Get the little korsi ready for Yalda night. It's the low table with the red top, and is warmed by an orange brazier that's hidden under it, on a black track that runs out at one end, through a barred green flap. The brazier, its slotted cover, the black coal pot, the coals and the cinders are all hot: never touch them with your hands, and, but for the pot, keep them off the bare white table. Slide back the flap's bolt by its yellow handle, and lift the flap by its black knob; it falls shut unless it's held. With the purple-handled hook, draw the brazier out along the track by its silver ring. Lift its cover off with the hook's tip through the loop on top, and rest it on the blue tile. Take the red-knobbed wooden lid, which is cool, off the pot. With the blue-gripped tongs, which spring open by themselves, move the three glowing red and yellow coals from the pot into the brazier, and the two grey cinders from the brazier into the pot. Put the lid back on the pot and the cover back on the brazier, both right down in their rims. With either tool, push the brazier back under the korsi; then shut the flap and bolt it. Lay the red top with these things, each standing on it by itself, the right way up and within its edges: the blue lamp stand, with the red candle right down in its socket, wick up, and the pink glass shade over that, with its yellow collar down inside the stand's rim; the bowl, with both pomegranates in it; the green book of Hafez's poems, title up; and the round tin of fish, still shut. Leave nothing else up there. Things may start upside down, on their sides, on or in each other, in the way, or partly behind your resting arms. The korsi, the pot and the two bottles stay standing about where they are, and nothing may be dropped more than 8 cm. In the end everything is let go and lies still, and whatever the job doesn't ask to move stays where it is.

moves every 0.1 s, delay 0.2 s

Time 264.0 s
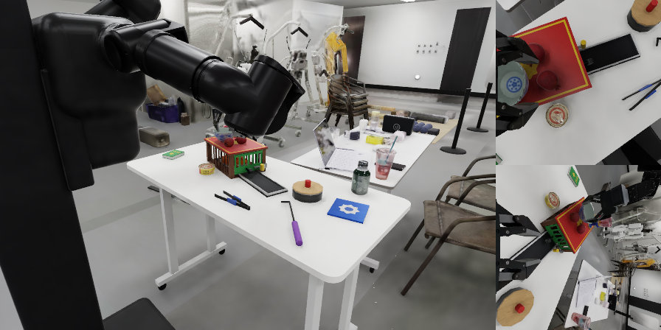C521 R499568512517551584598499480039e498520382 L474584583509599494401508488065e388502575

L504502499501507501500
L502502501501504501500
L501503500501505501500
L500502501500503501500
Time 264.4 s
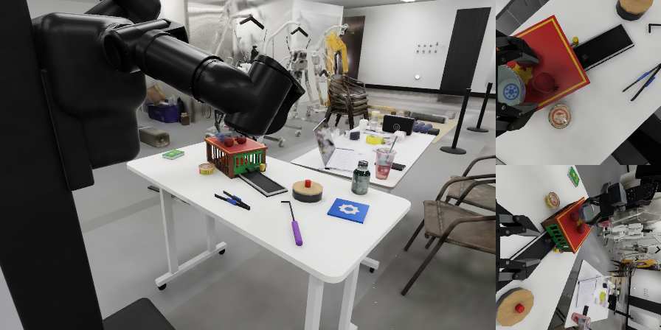C521 R499568512517551584598499480039e498520382 L476585582507600493400507501065e391504573

L499501502
L499501502
hold
hold
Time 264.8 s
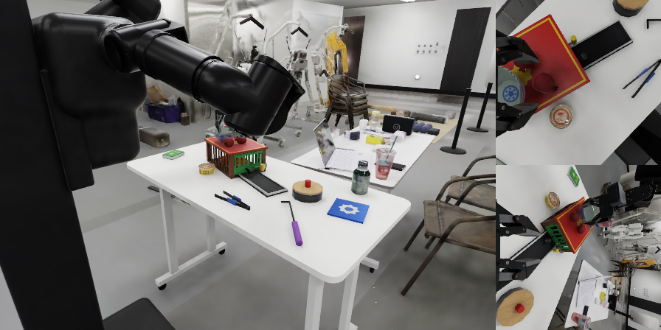C521 R499568512517551584598499480039e498520382 L476586582506600493400506502065e392505572

L500505500
L500509500
L500518499
L501523499
L500524498
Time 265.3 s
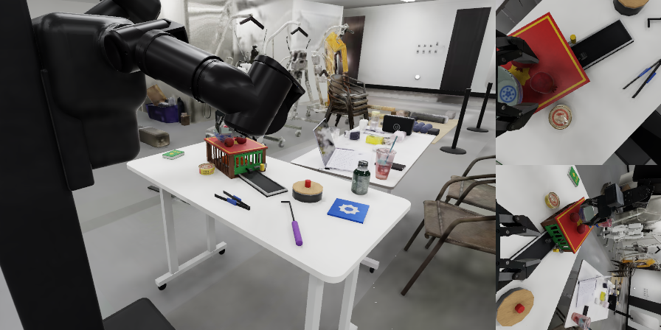C521 R499568512517551584598499480039e498520382 L476590582506600493400506502065e394507571

L501522499
L500516500
L500510500
L500504501501500500460
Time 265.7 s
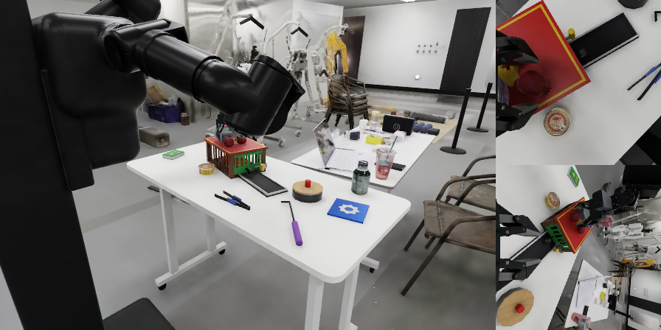C521 R499568512517551584598499480039e498520382 L476597581506600493400506502065e395510570

L500502500501500500460
L500501500500500500460
L500500501500500500460
L500500501500500500460
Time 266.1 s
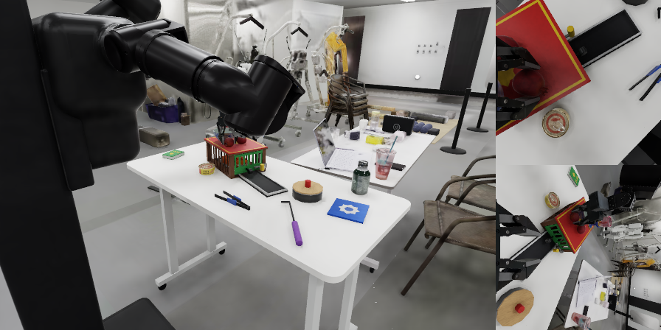C521 R499568512517551584598499480039e498520382 L476598581506600494400506502045e396511570

L500500501500500500460
L500497501
L500493500
L500486500
L500481501
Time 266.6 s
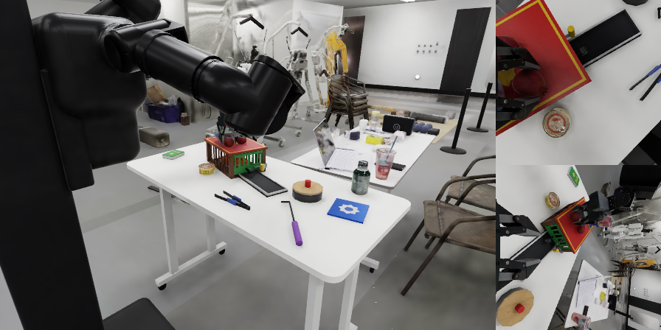C521 R499568512517551584598499480039e498520382 L476597581506600493400506503045e396510570

L501482501
L501486501
L500493501
L501496501
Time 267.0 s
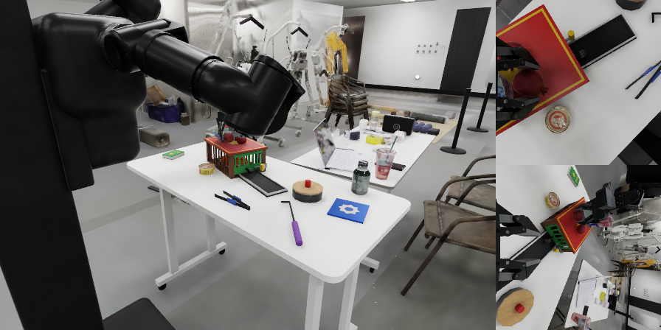C521 R499568512517551584598499480039e498520382 L476592581505600494400506503045e394508571

L500498501
L500498501
L501498501
L501498501
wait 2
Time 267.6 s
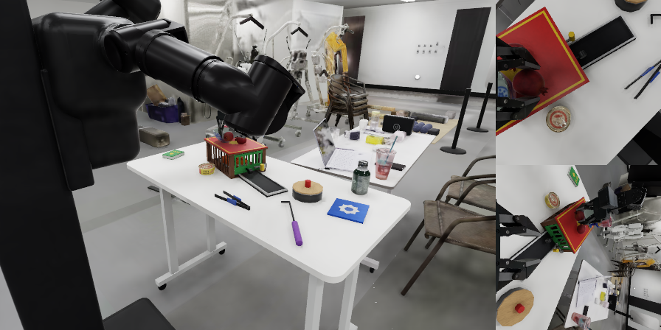C521 R499568512517551584598499480039e498520382 L476591581506600494400506502045e393507572

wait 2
L496496496500498499490
L492493492500497499490
L486486487499494497490
L482481484498491496490
L484481488498488495490
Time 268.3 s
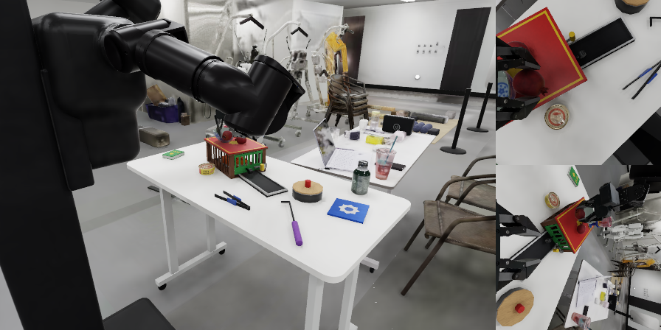C521 R499568512517551584598499480039e498520382 L473588579508599494400507497045e388505574

L488483493498486494490
L494488503498484494490
L499491511497483495490
L499494515497482495490
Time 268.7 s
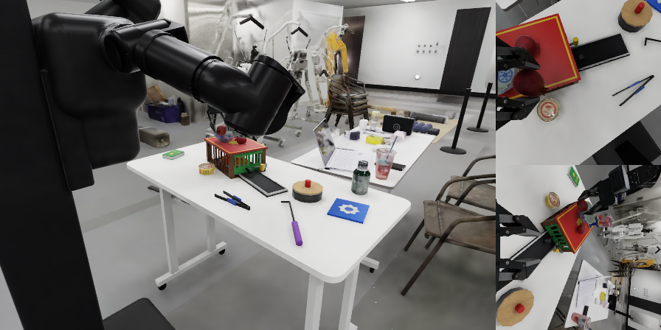C521 R499568512517551584598499480039e498520382 L468581577518598493405515473045e376502578

L498495517498482495490
L497497520498483496490
L499498522498483496490
L504504528498484496490e500512499
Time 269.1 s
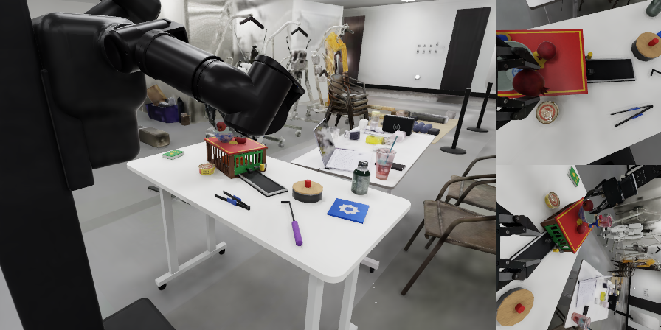C521 R499568512517551584598499480039e498520382 L468579584525597494414519452045e373503579

L509509532499486497490e508515497
L507509522499491499490
L509513518499494499490
L511517520499494499490
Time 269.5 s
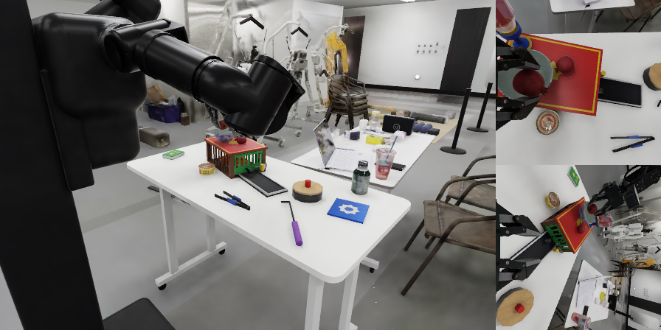C521 R499568512517551584598499480039e498520382 L471581595530595498426521436045e374507578

L509517518500495500490
L506517510
L504516506500499499490
L502517504
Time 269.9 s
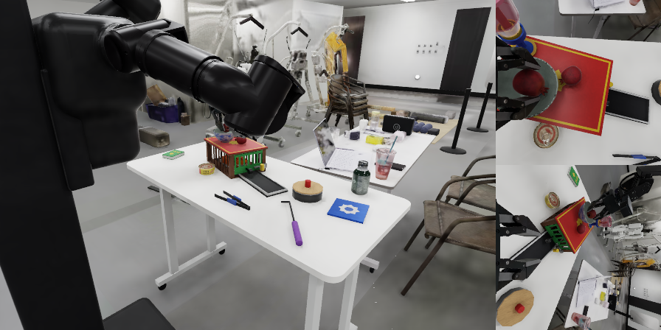C521 R499568512517551584598499480039e498520382 L474586601530595499430522432045e378510577

L501513503500498500490
L501510501
L501509500
L501509499
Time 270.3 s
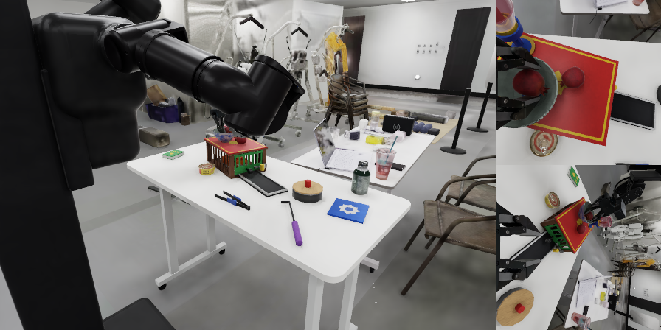C521 R499568512517551584598499480039e498520382 L475592603531595500431522431045e380513576

L500509499
L500507499
L500506500
L500506499
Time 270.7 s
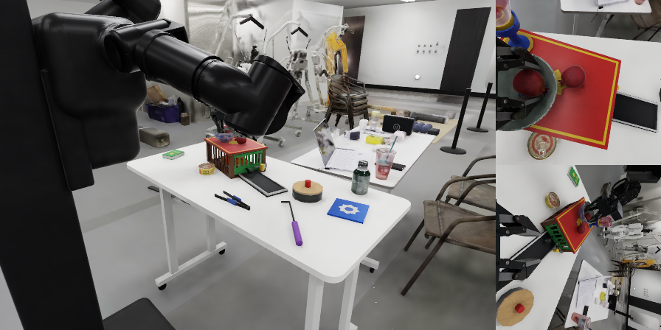C521 R499568512517551584598499480039e498520382 L475594602531595499431522431045e381514575

L500505500500501500514
L500503499500501500510
L499502499500500500508
L499502499
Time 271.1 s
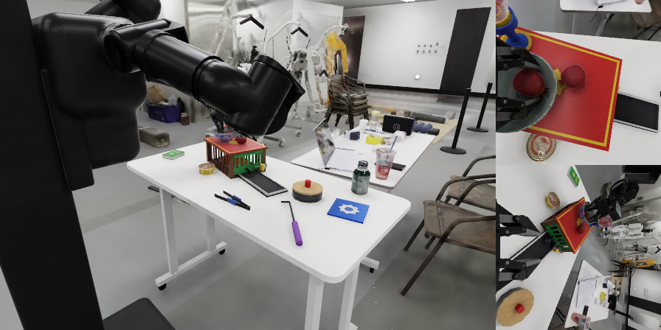C521 R499568512517551584598499480039e498520382 L475595602531595499431522431053e381514575

hold
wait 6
L499496500
L498492500
L497482500
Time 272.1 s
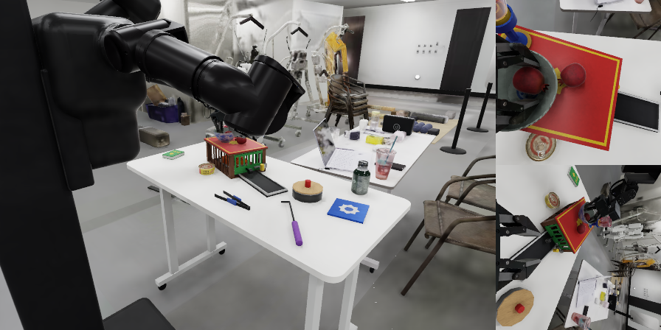C521 R499568512517551584598499480039e498520382 L475595602531595499431522431054e380514576

L496474499
L502468496498499500506
L509465492497497500506
L520475488496496500511
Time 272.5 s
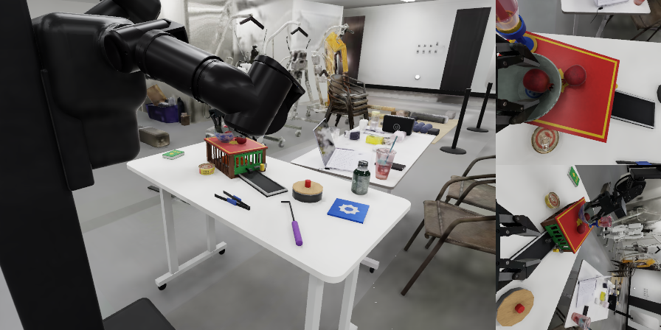C521 R499568512517551584598499480039e498520382 L473586601530595498432520429057e380511576

L525487485495496500508
L519495488496497500505
L514501492497498500505
L512506493497498500500
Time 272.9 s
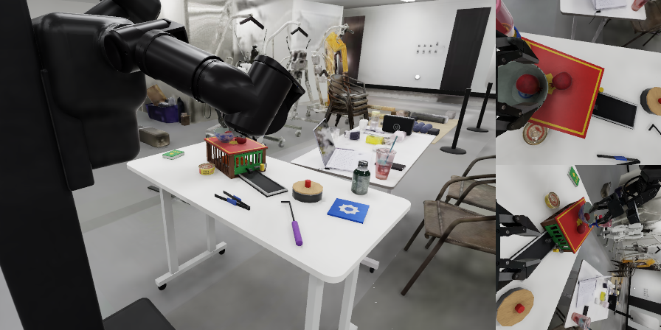C521 R499568512517551584598499480039e498520382 L480581597530595495436516425065e384509575

L511507492497498501500
L509505494
L508504495499499500500
L505502497
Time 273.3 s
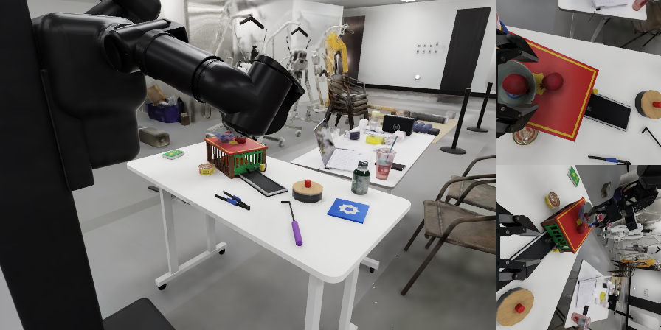C521 R499568512517551584598499480039e498520382 L484583595529595493437513423069e389510573

L504503498
L505504498499499500500
L505506496
L505505496498500499500
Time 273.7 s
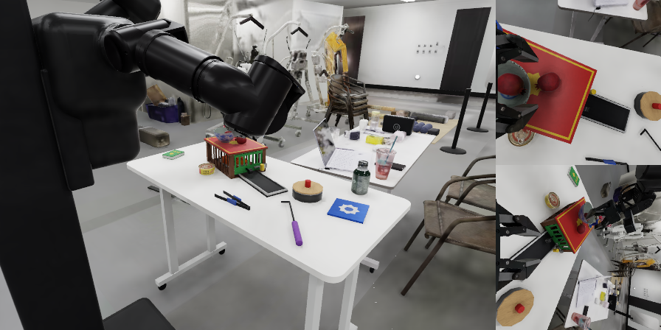C521 R499568512517551584598499480039e498520382 L486585594529595492439513422069e391511572

L504502497
L502500499
L502499498
L502499498
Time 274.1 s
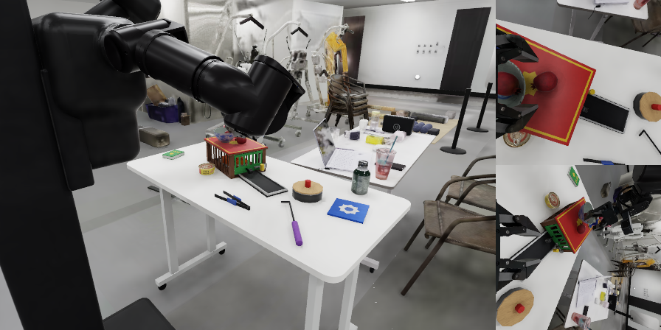C521 R499568512517551584598499480039e498520382 L486586594530595491439512422069e392512571

L502499498
L502499498
hold
hold
hold
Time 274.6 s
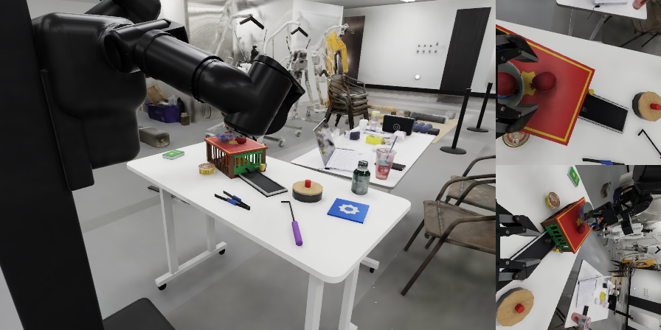C521 R499568512517551584598499480039e498520382 L487586593530595491439512422069e392512571

L502504500
L503508500
L505516500
L508522501
L507524500
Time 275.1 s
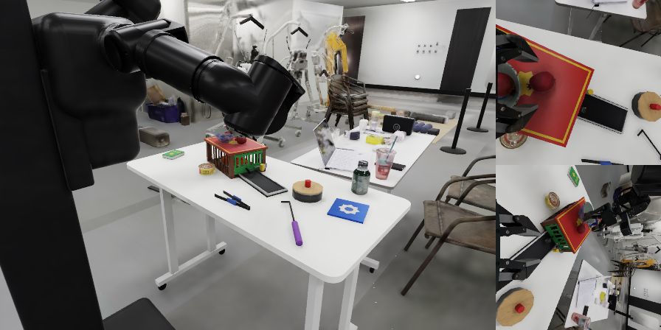C521 R499568512517551584598499480039e498520382 L489590593530595490439512422069e395514569

L505522499
L503516500
L502511500
L500505501501499501460
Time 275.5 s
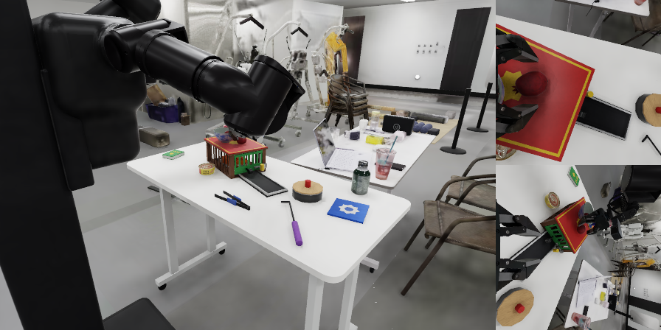C521 R499568512517551584598499480039e498520382 L491597592530595490439512422069e399517566

L499502501501500501460
L499501501501500500460
L500501501500500500460
L499500501500500500460
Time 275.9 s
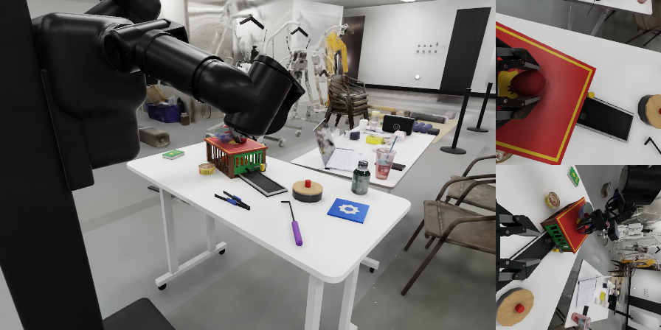C521 R499568512517551584598499480039e498520382 L491598592530595491439512422044e400518565

L499500501500500501460
L499497500
L499493501
L500486500
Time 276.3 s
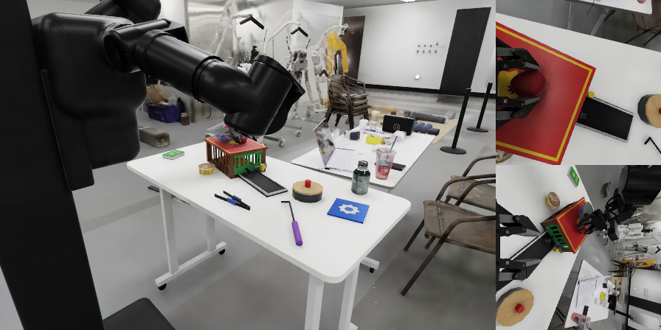C521 R499568512517551584598499480039e498520382 L491598593529595491439511422044e400517565

L500482501
L501483501
L500487501
L500493500
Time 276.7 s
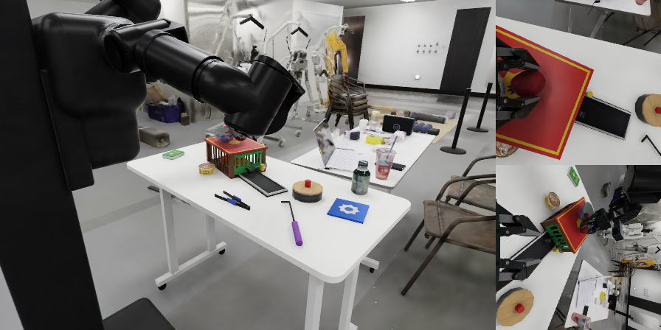C521 R499568512517551584598499480039e498520382 L491592593529595491439511422044e399515567

L500497500
hold
hold
L500498499500498498490
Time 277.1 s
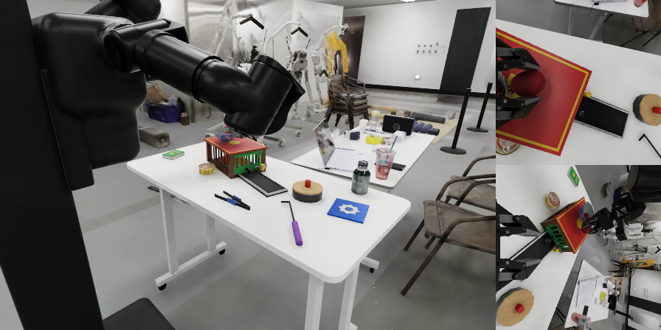C521 R499568512517551584598499480039e498520382 L491591592530595491439512422044e397514568

L500497497499496496490
L499495492498493492490
L499494489498491490490
L499492486497489488490
L500491485496487487490
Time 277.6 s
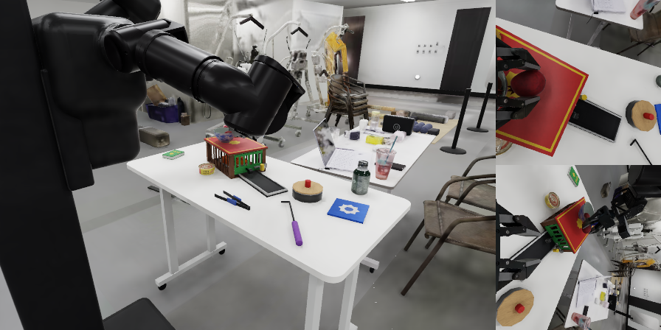C521 R499568512517551584598499480039e498520382 L491589591539592493448516416044e391516570

L500492491496486488490
L502492496496486489490
L504491503496484490490
L505491508496483490490
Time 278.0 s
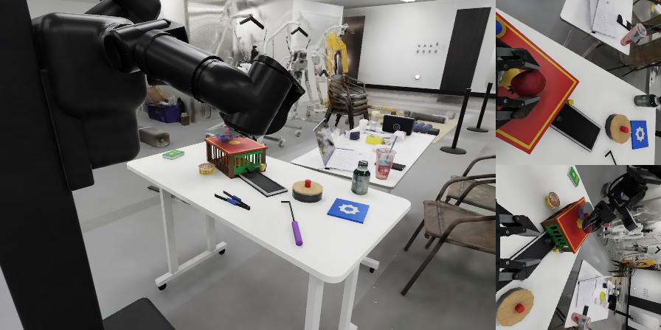C521 R499568512517551584598499480039e498520382 L492585587556583499469519407044e382522573

L504491510496483491490
L501493511496483493490
L498494512496482495490
L497495511495482495490
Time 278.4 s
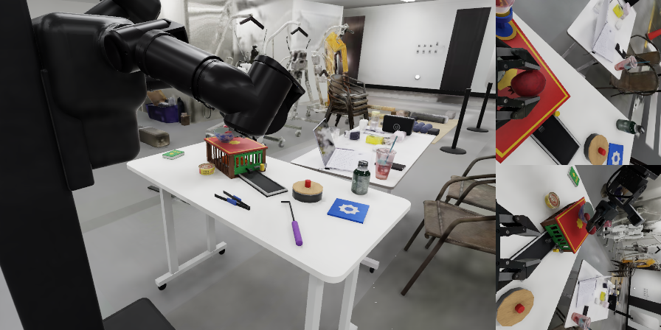C521 R499568512517551584598499480039e498520382 L493581592564576510496517402044e378528571

L494495510495482496490
L491497510495481498490
L488498507495481500490e505521486
L485499506494482501490e506521485
